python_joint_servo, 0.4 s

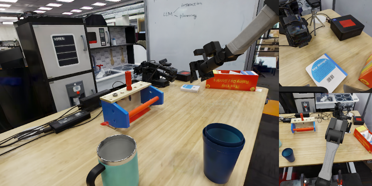R joints -26 135 87 16 6 4, 532 -272 72, 71 -46 -53, -54 -84 0, 71. Camera 238 587 342, 61 -71 -36, -77 -64 -5
arm.servo_j([-0.447, 2.353, 1.515, 0.277, 0.109, 0.062])
arm.gripper.move(0.071)

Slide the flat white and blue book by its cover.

arm.servo_j([-0.452, 2.529, 1.780, 0.213, 0.104, 0.049])
arm.gripper.move(0.070)
